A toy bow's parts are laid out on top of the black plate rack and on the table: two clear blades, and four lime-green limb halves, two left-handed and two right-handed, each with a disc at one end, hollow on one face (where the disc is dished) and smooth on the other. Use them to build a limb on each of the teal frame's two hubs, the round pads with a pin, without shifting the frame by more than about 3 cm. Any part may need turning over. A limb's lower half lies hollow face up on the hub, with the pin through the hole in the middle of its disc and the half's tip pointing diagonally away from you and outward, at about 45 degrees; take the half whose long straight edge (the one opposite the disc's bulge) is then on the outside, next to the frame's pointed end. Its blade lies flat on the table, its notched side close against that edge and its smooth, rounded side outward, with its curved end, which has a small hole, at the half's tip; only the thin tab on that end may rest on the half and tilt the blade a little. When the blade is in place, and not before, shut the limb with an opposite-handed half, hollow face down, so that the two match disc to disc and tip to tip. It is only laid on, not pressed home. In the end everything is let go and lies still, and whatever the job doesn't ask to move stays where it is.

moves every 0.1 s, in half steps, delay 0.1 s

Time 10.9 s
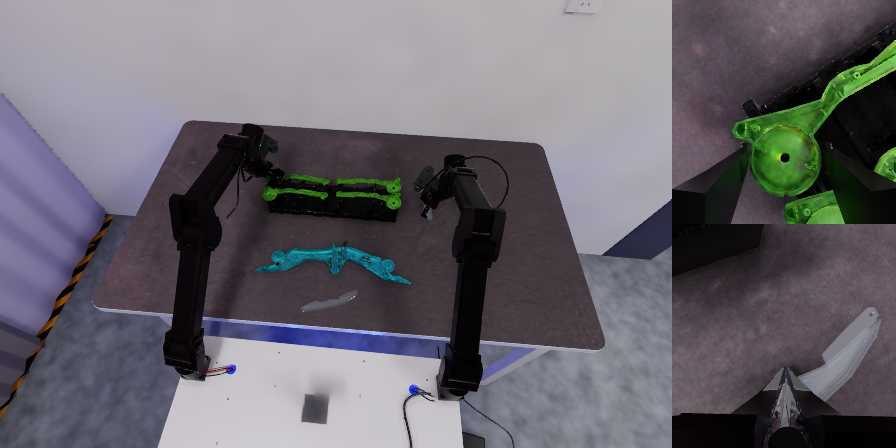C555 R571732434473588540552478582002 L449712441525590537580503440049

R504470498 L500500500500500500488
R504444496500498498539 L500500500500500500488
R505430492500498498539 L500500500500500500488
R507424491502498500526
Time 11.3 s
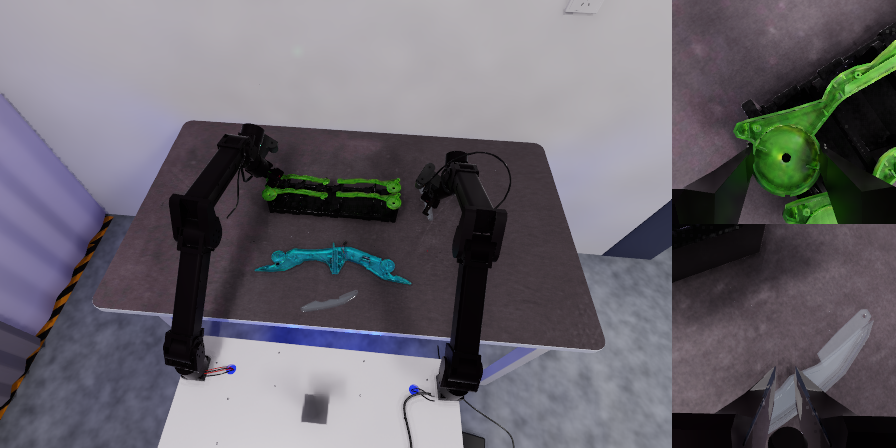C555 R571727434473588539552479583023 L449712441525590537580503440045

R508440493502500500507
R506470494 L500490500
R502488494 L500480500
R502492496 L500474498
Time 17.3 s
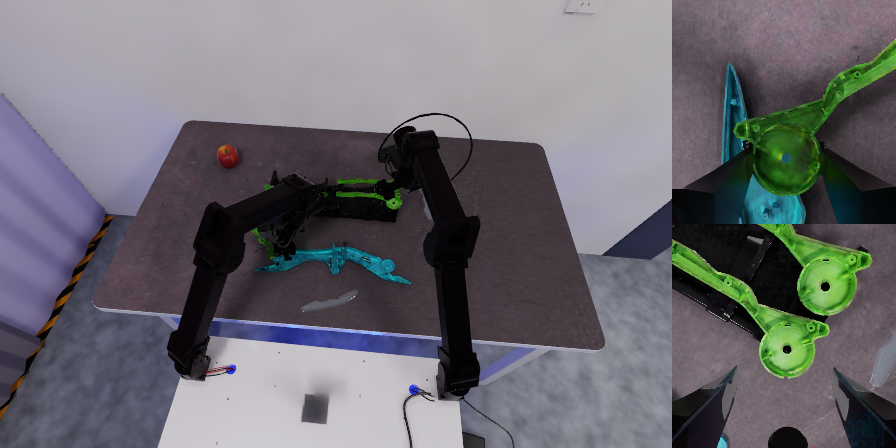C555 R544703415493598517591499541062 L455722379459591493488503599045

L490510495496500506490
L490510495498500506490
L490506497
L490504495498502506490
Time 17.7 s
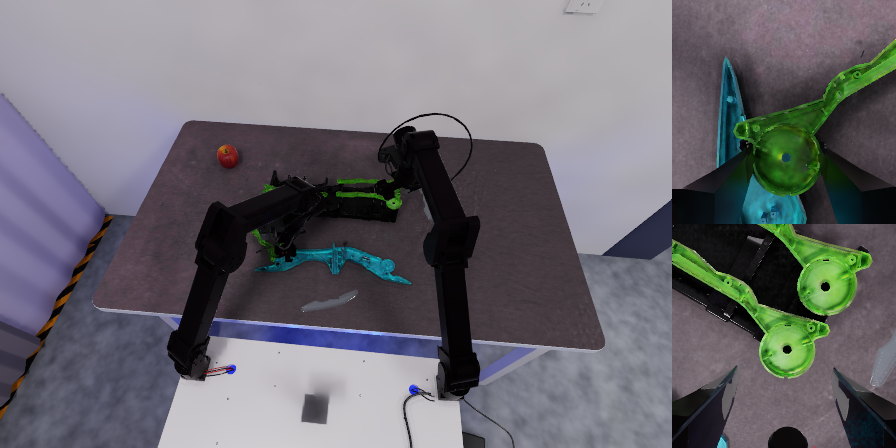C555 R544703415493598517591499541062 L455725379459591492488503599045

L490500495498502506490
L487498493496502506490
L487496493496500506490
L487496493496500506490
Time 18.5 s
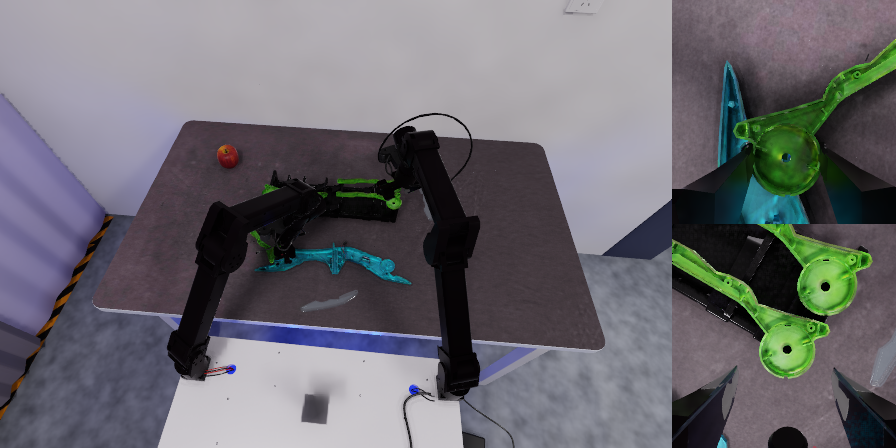C555 R544703415493598517591499541062 L454726378458590492488504599045

L498496500
hold
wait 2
R498522504 L500502498
R499544510500502498500 L502502496
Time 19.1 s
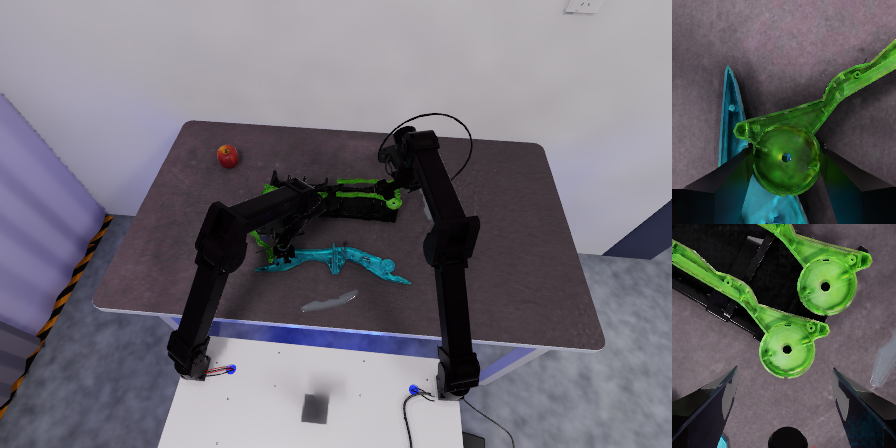C555 R544704415493598517591499541062 L454725378457590492488503599045

R499546512 L502504498
R497538516506500498500 L502504500
R499526512 L502506500
R499512510 L500508500
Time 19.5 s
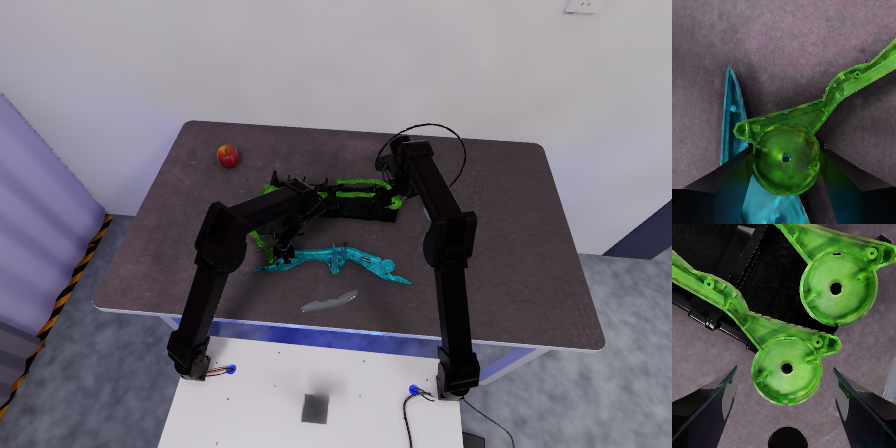C555 R543713416495599516591498541062 L454725378457590492488503599045

R499496508 L500512500
R498494504 L502514500
R500492502 L502514502
R500492502 L500512502
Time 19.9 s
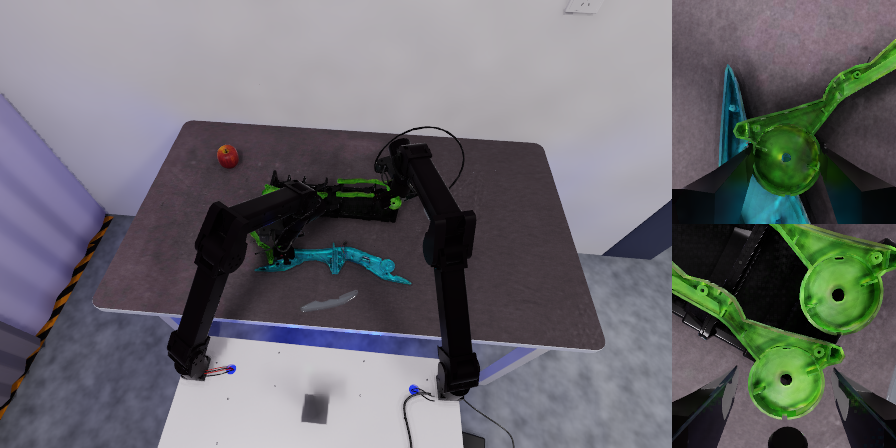C555 R543715417495598517591498541062 L454726378457590492489503599045

R500492502 L500512500
R500492502 L500510500
R500492502502500500470 L500508500
R500494500502500500470 L500506500
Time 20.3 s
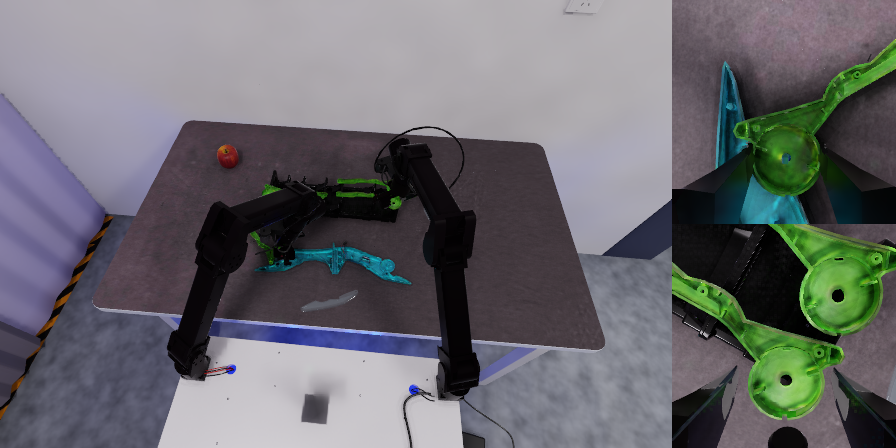C555 R543715417495598517591498541057 L454727378457590492489503599045

R500494500502500500481 L500506498
R500498500500500500488 L500506498
R500502500500500500488
R500502500500500500488
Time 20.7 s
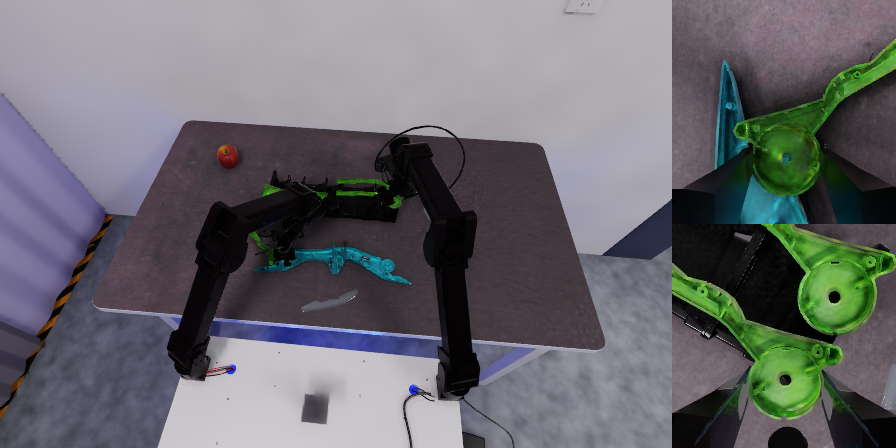C555 R543713417495598519591497541046 L454728378457590492489503599045

R500494498
R500482500
R500474498
R500478496
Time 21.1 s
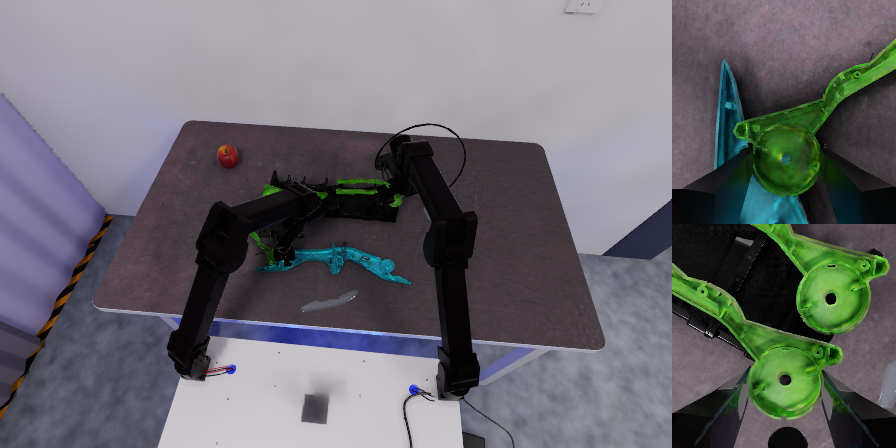C555 R543711417495598520591497540046 L454728378457590492489503599045

R500486494
R500490496
R502492496
R502492496
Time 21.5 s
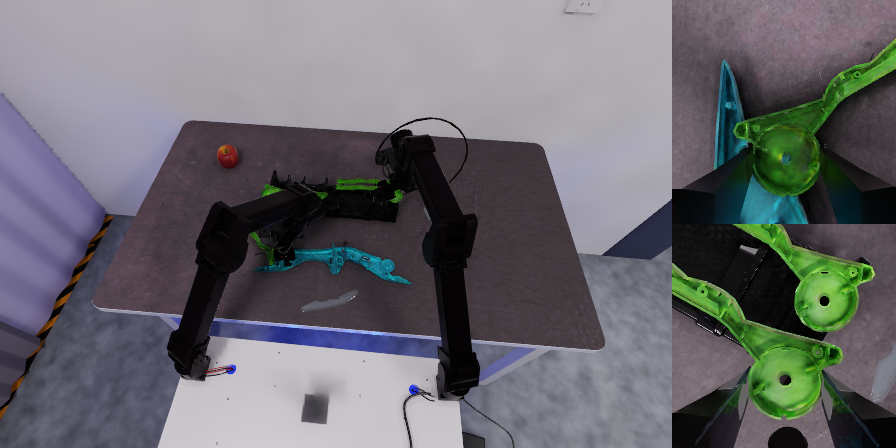C555 R543706417495598520591497541046 L454728378457590492488503599045

R502492496
R502496496
R502502496
R502506498
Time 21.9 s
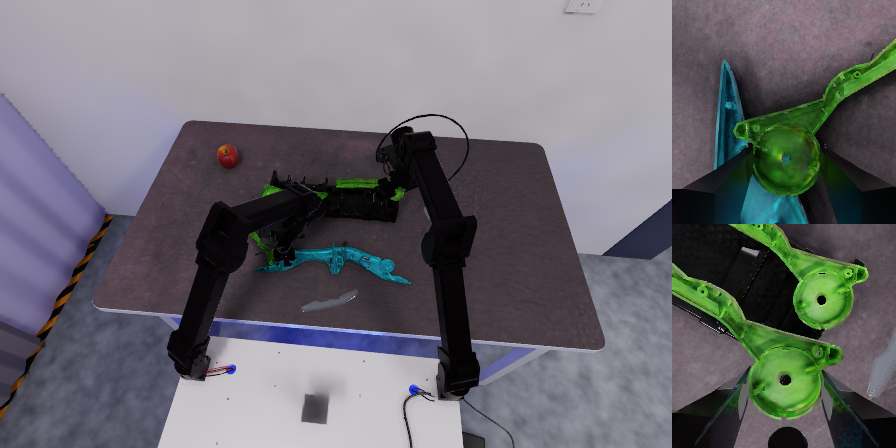C555 R543704417495598520591497541046 L454728378457590492488503599045

R502506498
R500506498
R502506498
R502504498
R500504498
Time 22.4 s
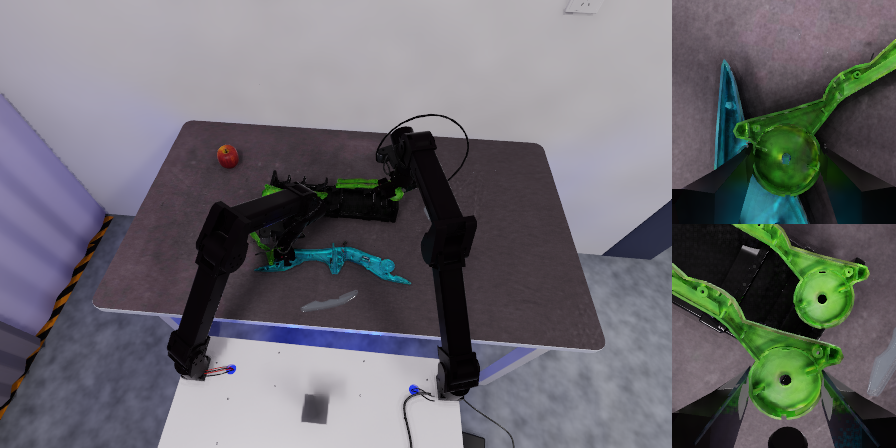C555 R543704417495598519591497541046 L454728378457590492488503599045

hold
hold
hold
hold
R499500486498508500490 L500500500500500500514
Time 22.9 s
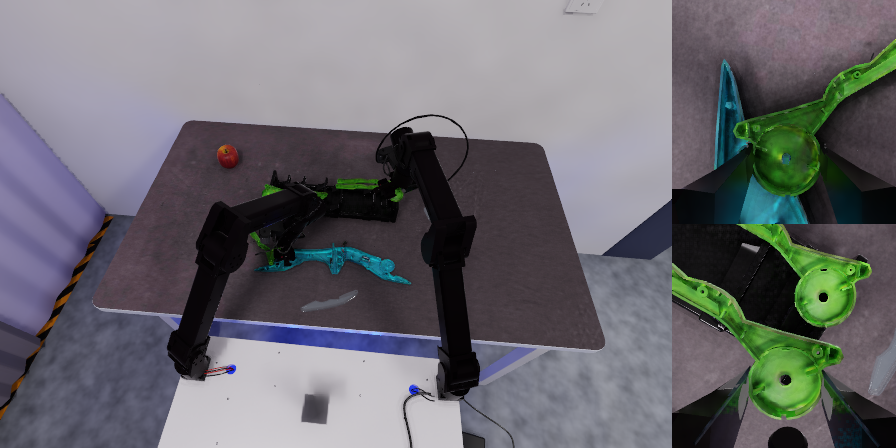C555 R543705417495598518591497541046 L454728378457590492488503599045

R496500472496514500490 L500500500500500500511
R495494482498542506490 L500500500500500500507
R494486498503566512490
R500490504501588516490 L500484500
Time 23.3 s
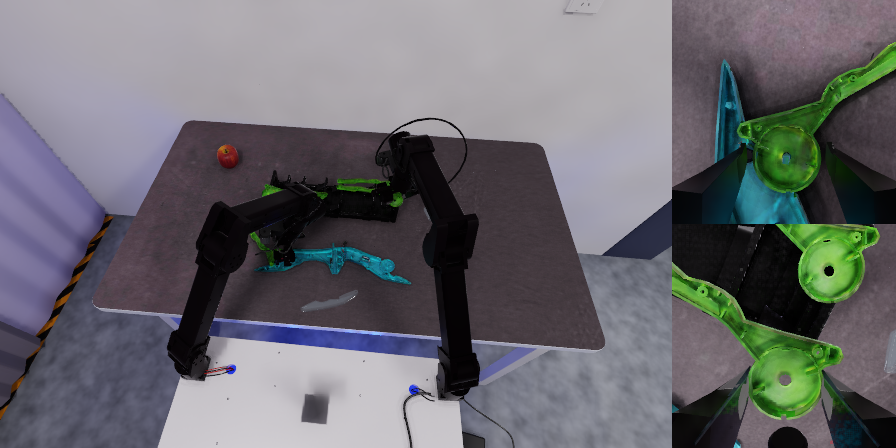C555 R543706413496599515597500526046 L454728378457590492488503599055

R502492502499600520490 L500466500
R500492502499604520490 L497446492
R500490504499606520490 L493434480
R500490504499600520490 L486440469
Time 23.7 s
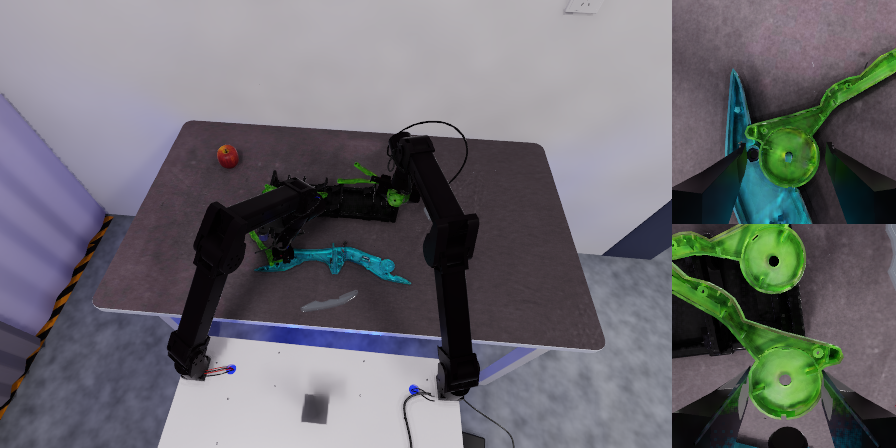C555 R543706413496599516594509467046 L453722377457590492488503599055

R502492504499592518490 L483452461
R498496474499572510490 L481466455
R492498446496554502490 L483470457
R489496433498544496490 L483474461
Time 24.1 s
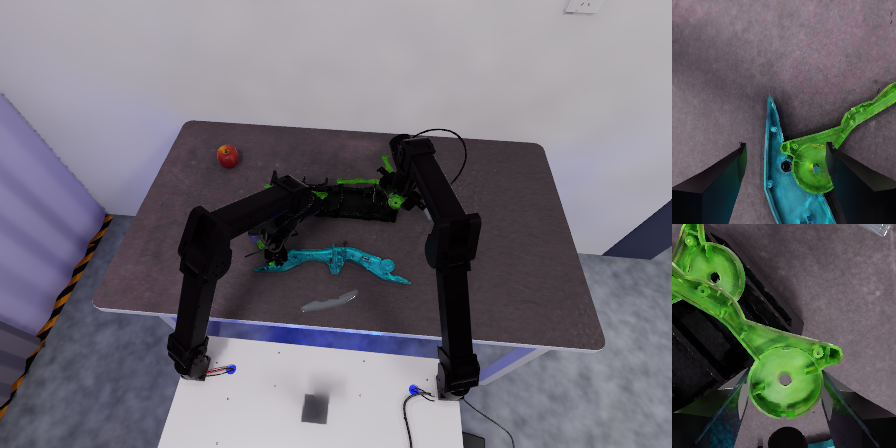C555 R543707410497599515564513424046 L450713370457590492489503599055

R488500435500542494490 L483476463
R494506434498544494490 L485480463
R498510438497546492490 L486480465
R498510444497546492490 L488482469
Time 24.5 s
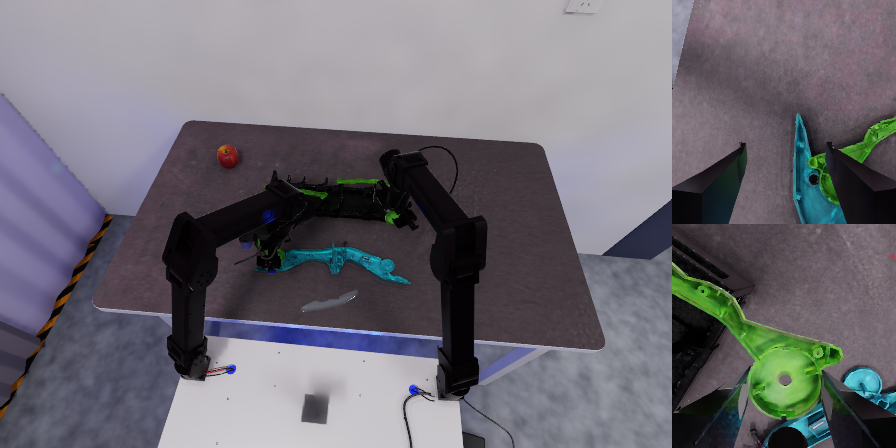C555 R540709396503599510543508410046 L447710363457590492489503599055

R496512446495544492490 L488482473
R499516450495544492490 L490486475
R501518450495544492490 L490486477
R501518454495544492490 L491488479
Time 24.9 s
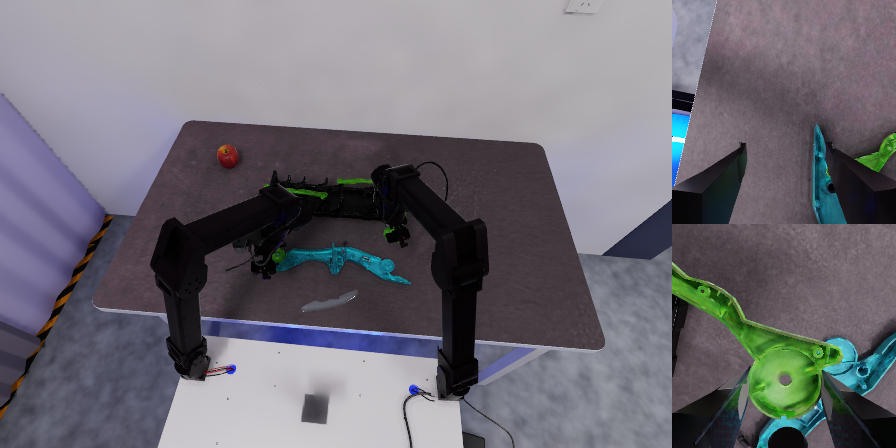C555 R538712385508600504518503402046 L445707358457590492489503599055

R501518460495544492490 L493488480
R502520466495544492490 L495490484
R504522468495544492490 L495492486
R504522472493542492490 L497494490
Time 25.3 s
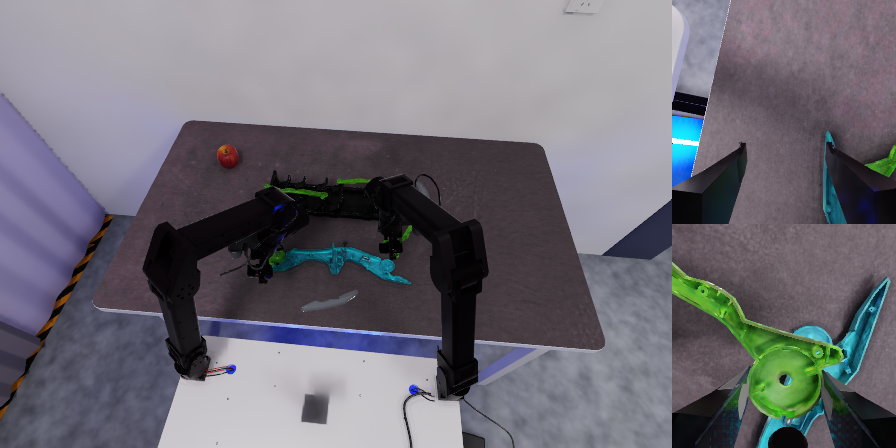C555 R537717378511599498492499400046 L443705355457590492489503599055

R502524474493540492490 L498494494
R503516480494526494490 L500494496
R503514484496512496490 L500496498
R503514486
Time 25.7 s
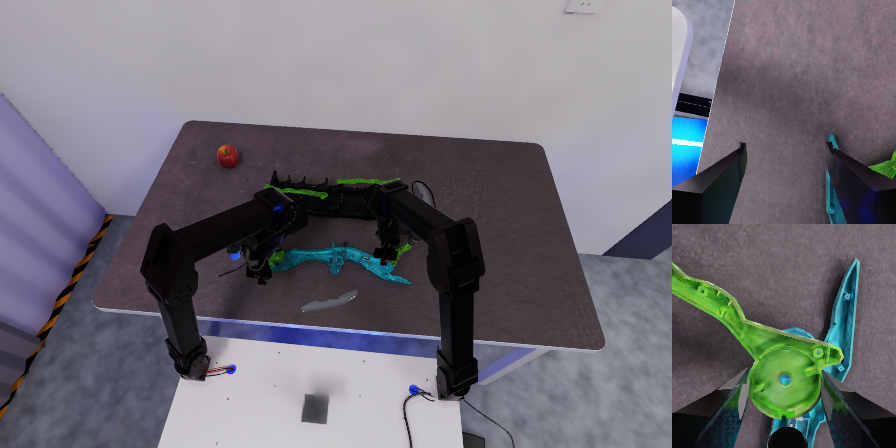C555 R537721375513599493472497404046 L443705354457590492488503599055

R503512486
R501510490
R501510492
R501508492
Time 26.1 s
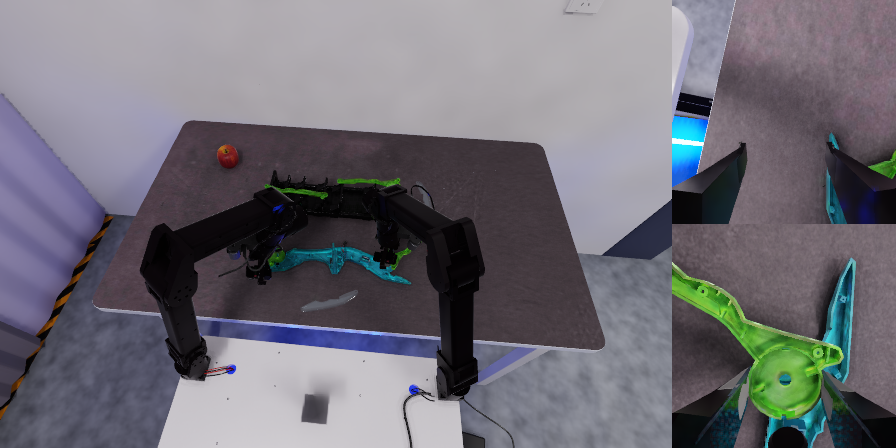C555 R537724374514599492471497404046 L443705354457590492488503599055

R501508492
R501508492
R502508494
R504506494
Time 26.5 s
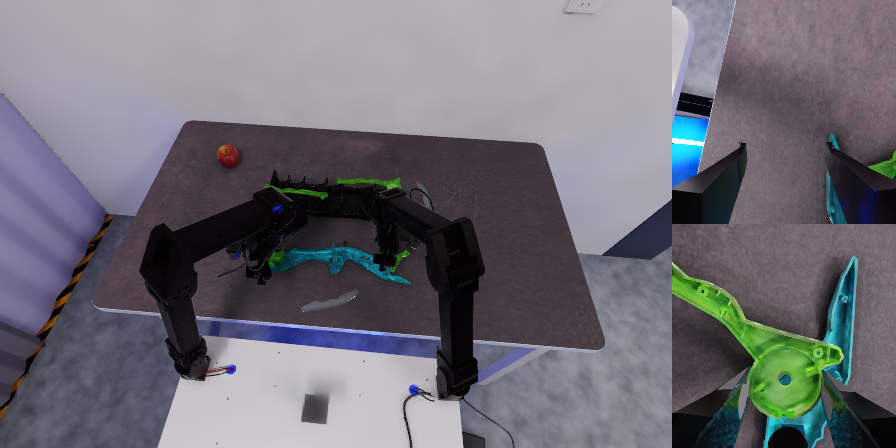C555 R537726373514599493471497404046 L443705354457590492488503599055

R504502494
R504500494
R504498494
R504498494
R504498494
R504498494
R504498494
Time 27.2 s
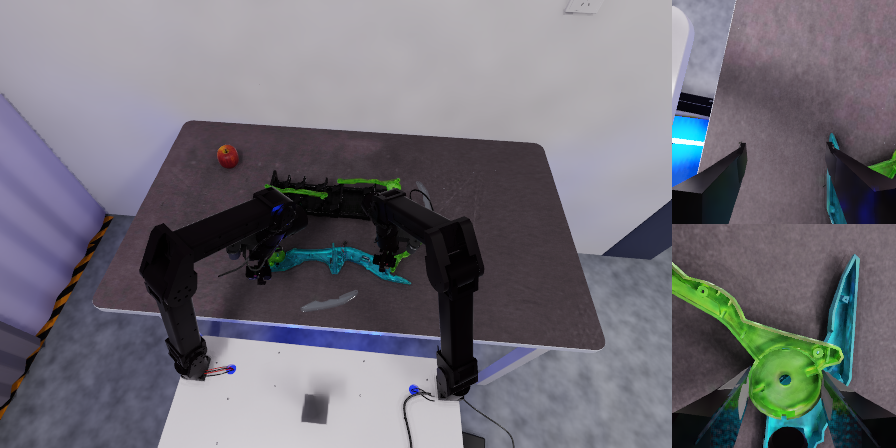C555 R537727373514599493471497404045 L443705354457590492488503599055

R502498496
hold
hold
hold
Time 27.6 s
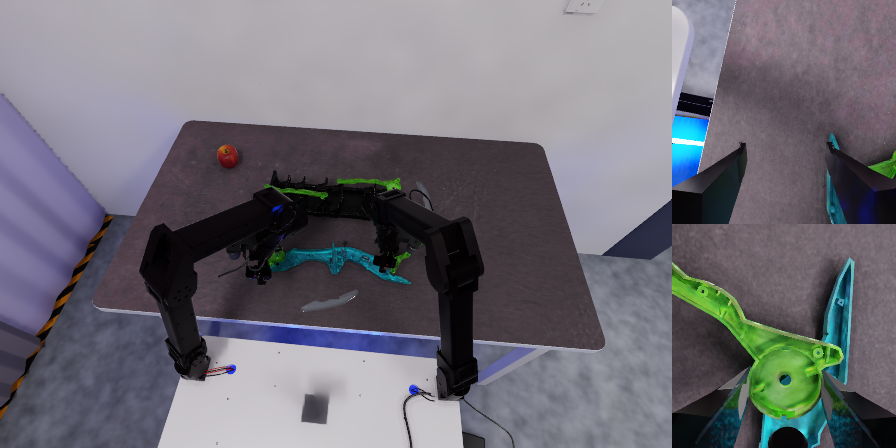C555 R537727372514599492471496404045 L443705354457590492488503599055

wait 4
R500502502502502500490
R500502504
R498504506
R498504506
R498506504
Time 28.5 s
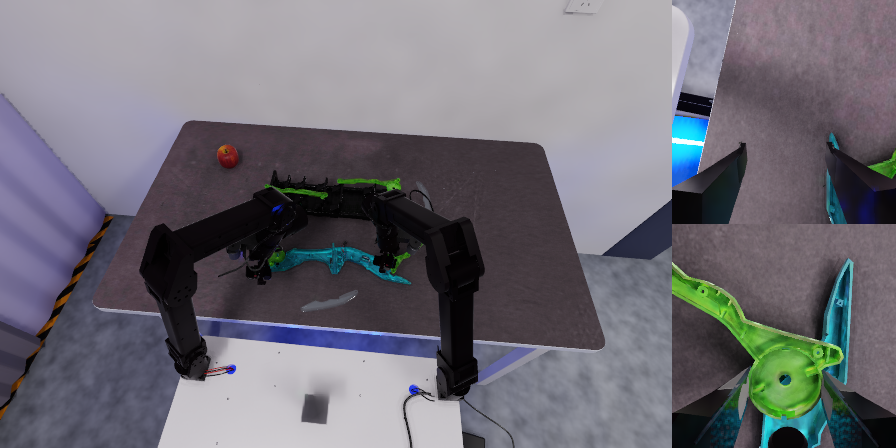C555 R537727372514599492470497405045 L443705354457590492488503599055

R498508504
R500512502
R500514502
R500516502
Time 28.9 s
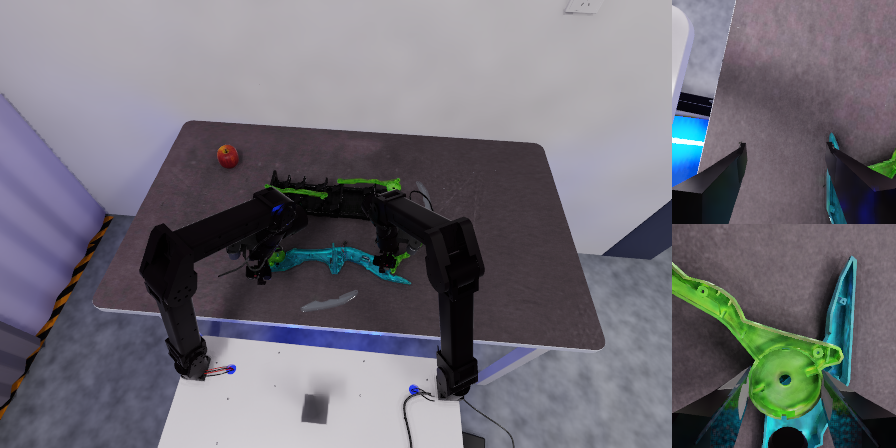C555 R537727373514599493470497405045 L443705354457590492488503599055

R498514504
R500512502
R500510502
R500506502
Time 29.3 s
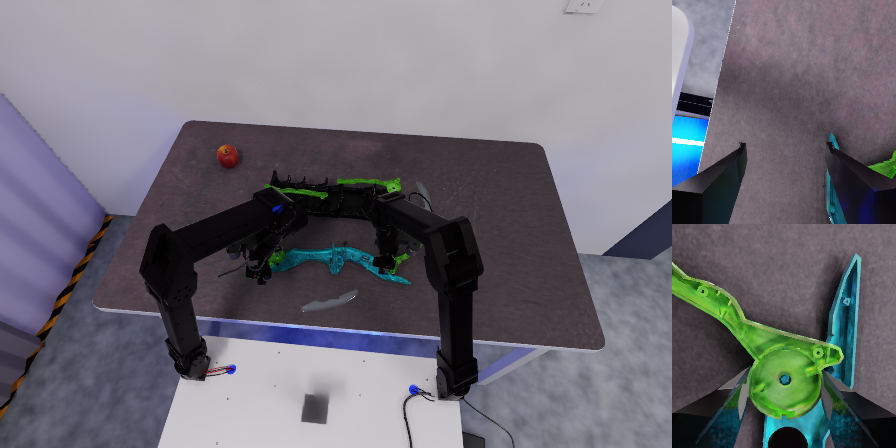C555 R537729373514599493470497405045 L443705354457590492488503599055

R500506502
R500506502
R500506502
hold
hold
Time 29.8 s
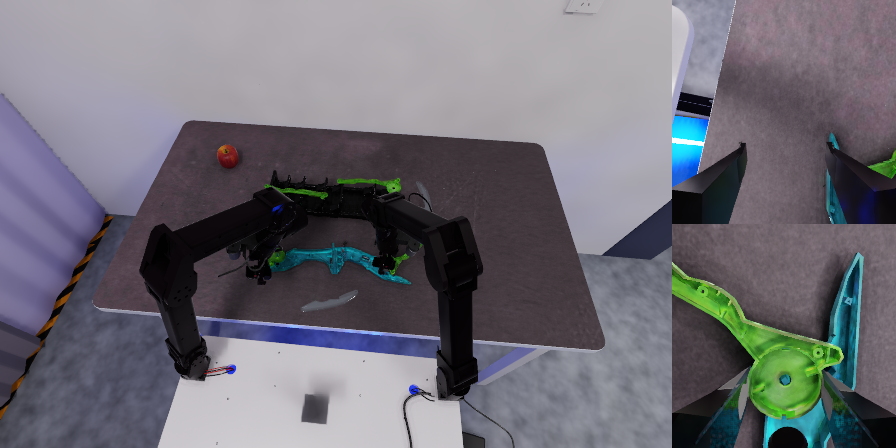C555 R537730373514599493470497405045 L443705354457590492488503599055

hold
hold
R500500500502500500514
R500500500502500500511
R500498500502500500508
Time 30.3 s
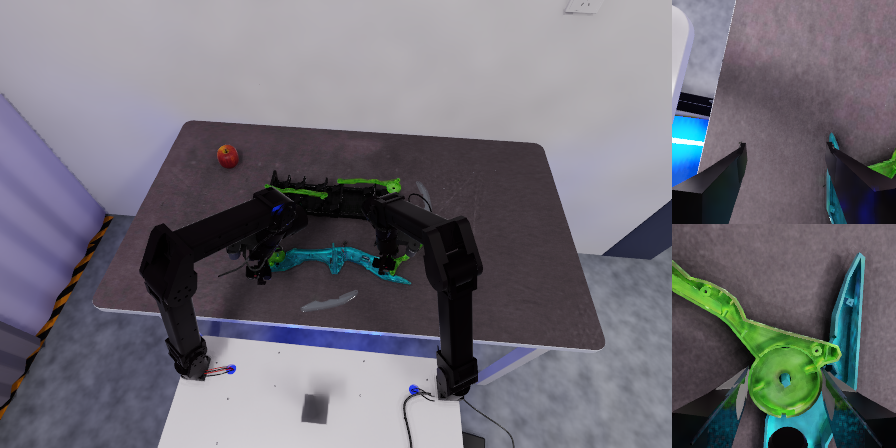C555 R538730373514599493470497405052 L443705354457590492488503599055

hold
hold
hold
R498482500
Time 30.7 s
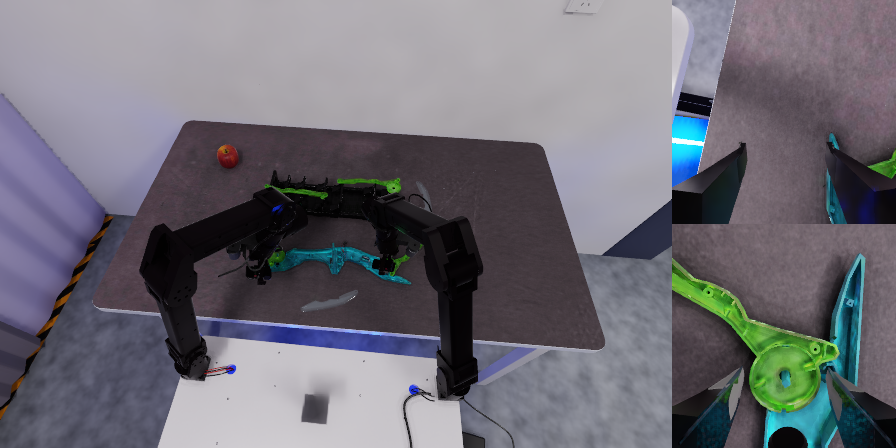C555 R538730373514599493470498405055 L443705354457590492488503599055

R500468500
R509454511500496502500
R517452519498492502500
R530464530496478504500
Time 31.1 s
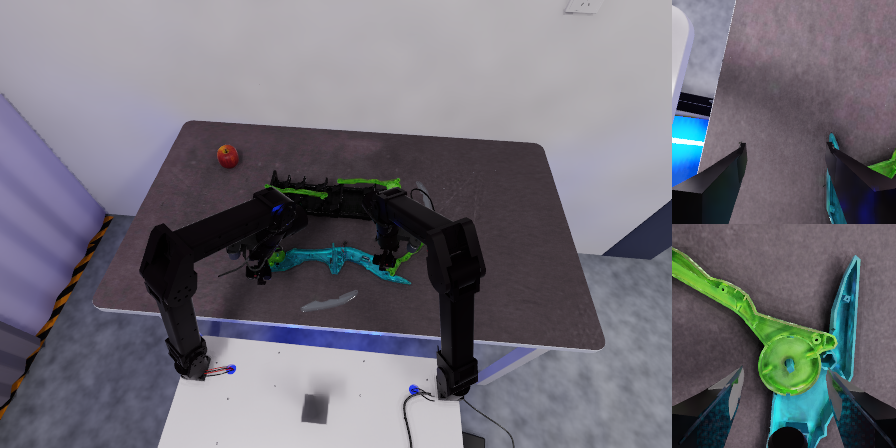C555 R538724375514599495471499404055 L443705354457590492488503599055

R532478534496464506500
R535490538496456506488
R531496540496454506488
R531496540497452508493
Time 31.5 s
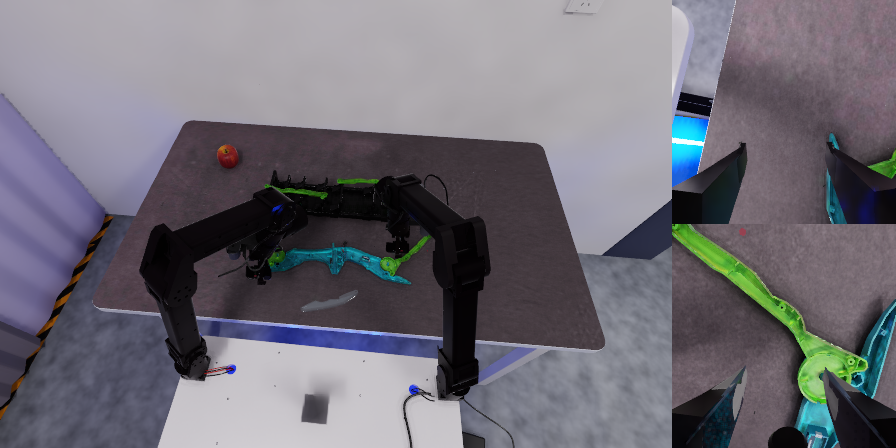C555 R544719382512599497490498401048 L443705354457590492488503599055

R531498542499452508500
R531498542498452506500
R529500544500452506500
R529502542500452506500
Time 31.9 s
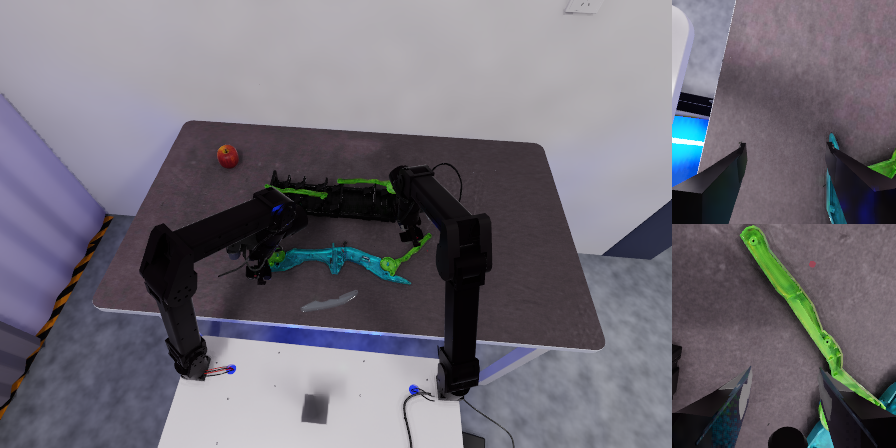C555 R551718390509600500517499402045 L443705354457590492488503599055

R531502544500454504500
R531502546502454504500
R529502544502452504500
R531504544502452504500
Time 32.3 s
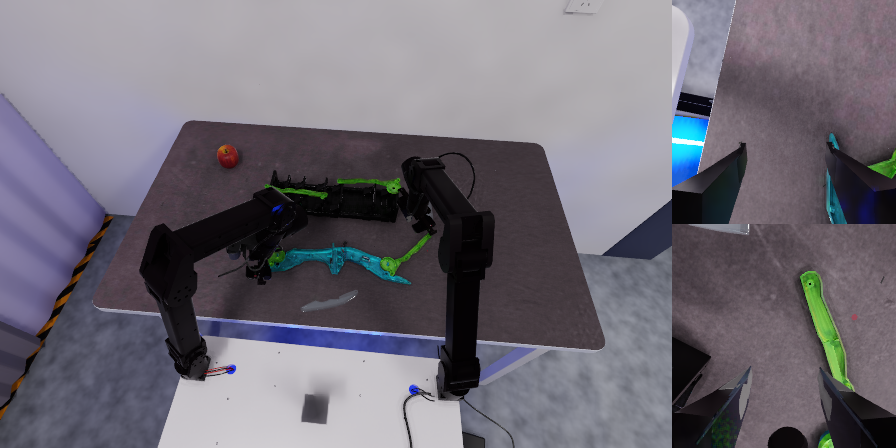C555 R557718399507600503543500410045 L443705354457590492488503599055

R529504546502452502500
R529504546504452502500
R529506546504454502500
R529506544504454502500
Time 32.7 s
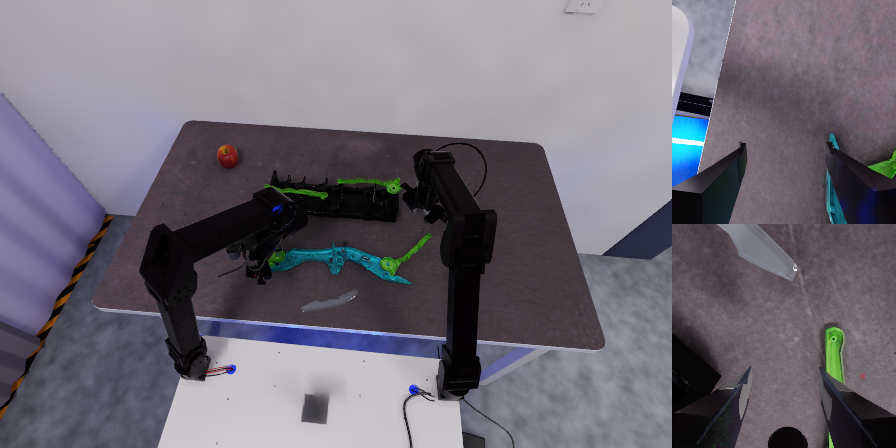C555 R563718407505600506566502425045 L443705354457590492488503599055

R527506542504456500500
R523506539504456500500
R521508539506456500500
R518510535506456500500
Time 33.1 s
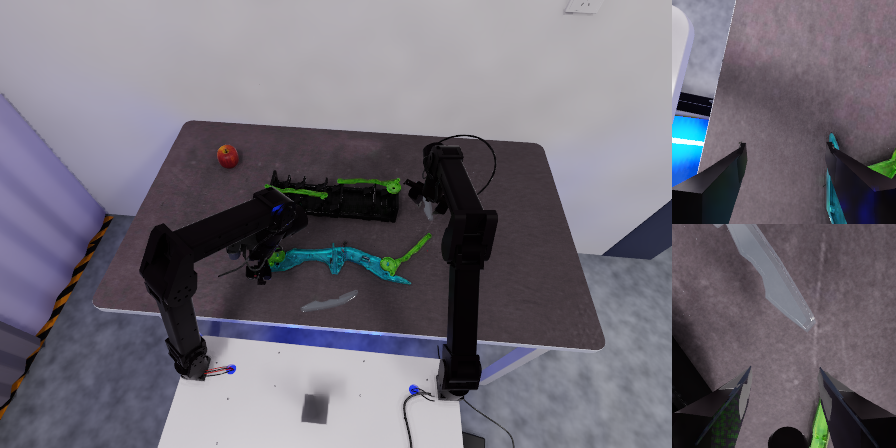C555 R569718414504599510583503444045 L443705354457590492488503599055

R518510533506456498500
R508508524504470500500
R505510522504472500500
R505510522504470500500
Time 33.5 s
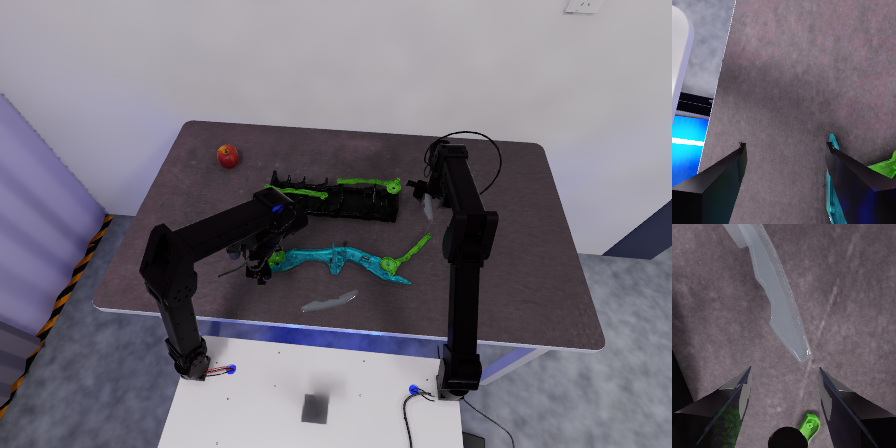C555 R572719418503599513593502464045 L443705354457590492488503599055

R505510520504474500500
R505510518506474500500
R503510520506470500500
R501510520508472499500
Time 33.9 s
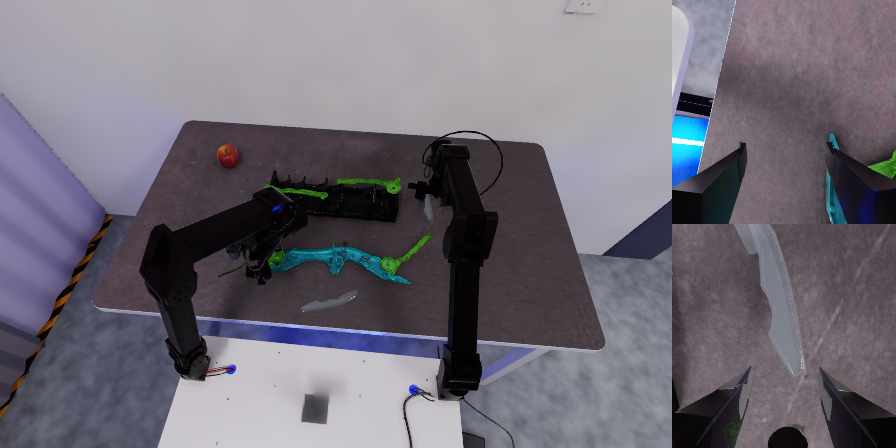C555 R574720420503599514598500478045 L443705354457590492488503599055

R501510520508474499500
R499512518506476500500
R499506518506484500500
R497508514504492502500
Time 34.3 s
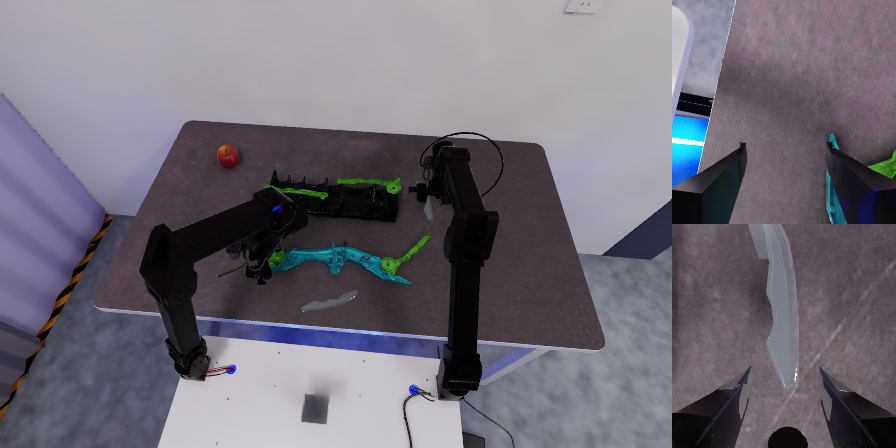C555 R575722422503599516600498493045 L443705354457590492488503599055

R497508512504496504500
R497506510
R497504510
R497502510
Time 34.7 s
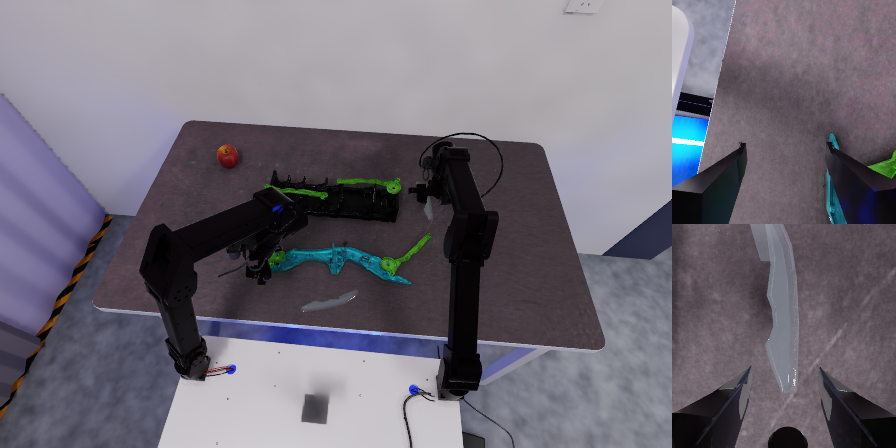C555 R575722422503599517600498494045 L443705354457590492488503599055

R495502510
R497502508
R498504504
hold
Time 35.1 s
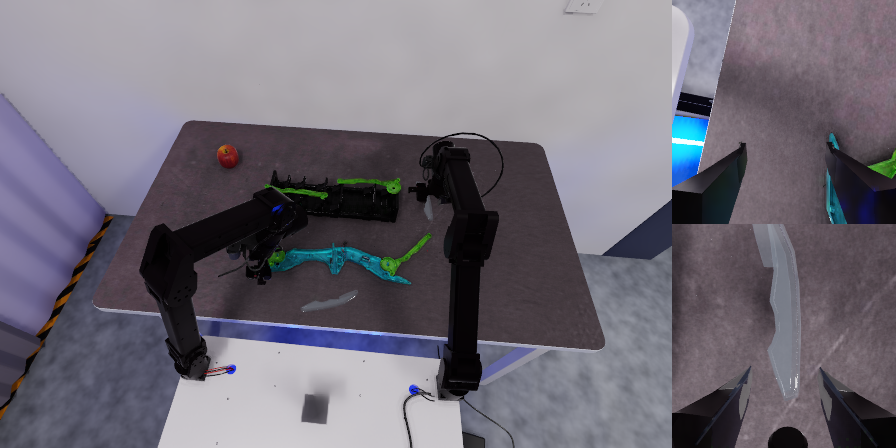C555 R575722423502598518600499495045 L443705354457590492488503599055

hold
hold
R498524504
R501544508
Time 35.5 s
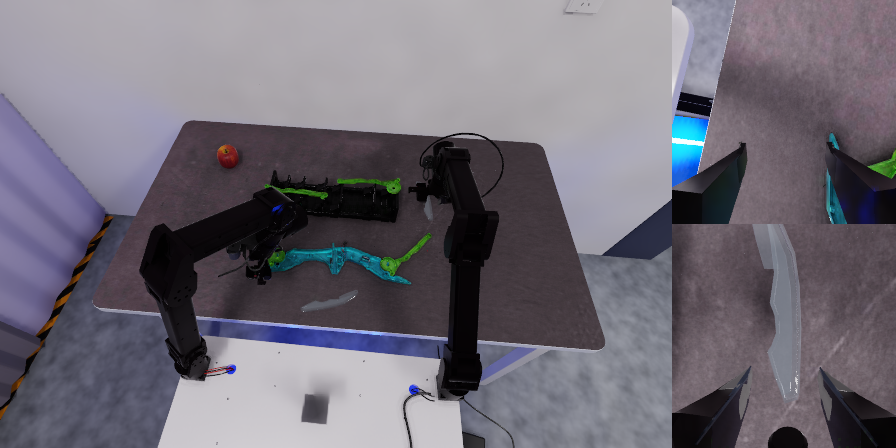C555 R575723423502598519600499495045 L443705354457590492488503599055

R501554508502498500500
R501548508
R501528512
R501516510
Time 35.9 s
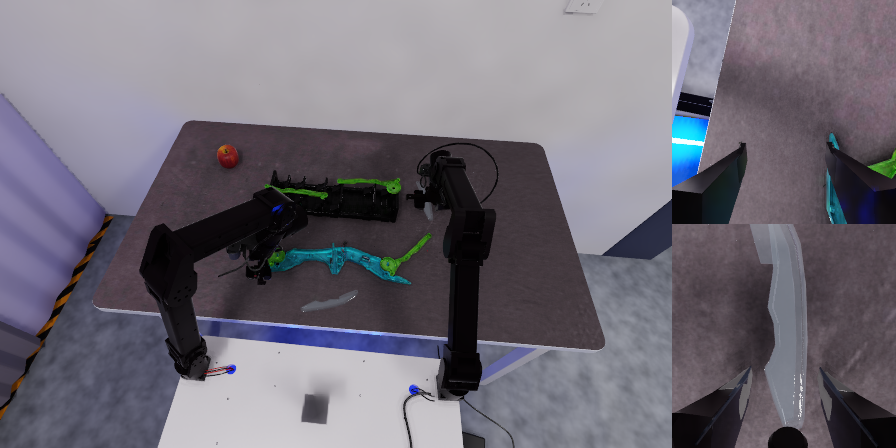C555 R575732424502598519600499496045 L443705354457590492488503599055

R500508504
R500504502
R500504498
R500504498
